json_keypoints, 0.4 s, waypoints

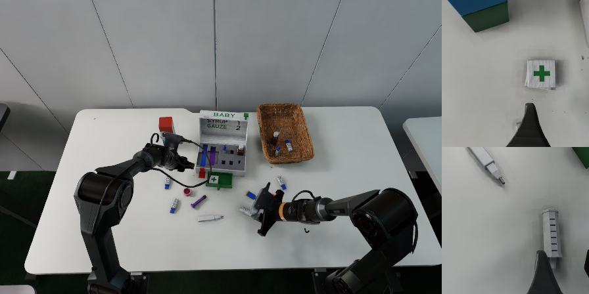R 235 -100 56, 29 50 -81, 86 -51 0, 36. L 420 190 76, 38 -12 -92, -29 -96 0, 51. Camera -89 43 963, 55 -2 -84, -2 -100 1
{"right": {"points": [199.5, -160.0, 153.8, 210.8, -85.4, 56.5, 259.0, -113.8, 56.3]}, "left": {"points": [374.7, 204.2, 186.5, 409.4, 156.0, 76.4, 430.1, 224.2, 76.1]}}

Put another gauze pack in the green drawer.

{"right": {"points": [199.6, -160.0, 154.0, 210.9, -85.3, 56.6, 259.1, -113.7, 56.5]}, "left": {"points": [388.1, 209.1, 179.9, 424.8, 160.2, 70.6, 445.7, 228.7, 70.4]}}
